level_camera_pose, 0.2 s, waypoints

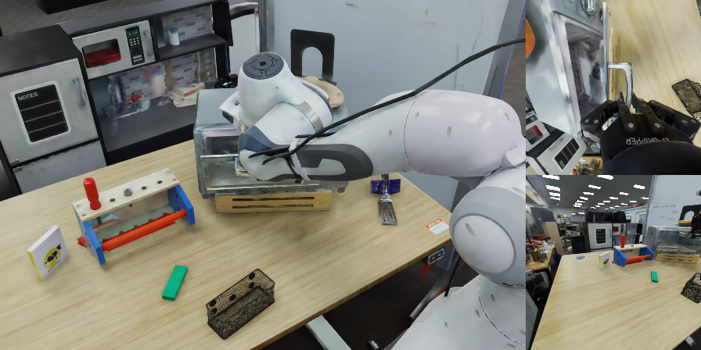R -4 701 882, -1 94 35, 6 35 -94, 21. Camera 915, 0 63 78, 100 0 0
R499675470499594535506535406021

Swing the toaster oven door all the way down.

R501683460497588547505547412022
